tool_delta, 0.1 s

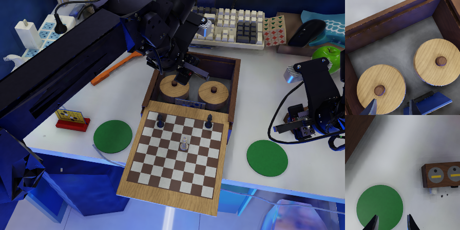R 247 470 322, -11 84 52, 96 -4 27, 25. L 19 465 448, 31 86 40, 80 0 -61, 29. Camera 605, 0 82 58, 100 0 0

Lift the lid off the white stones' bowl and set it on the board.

R502505502503499503501 L500500500500500500501
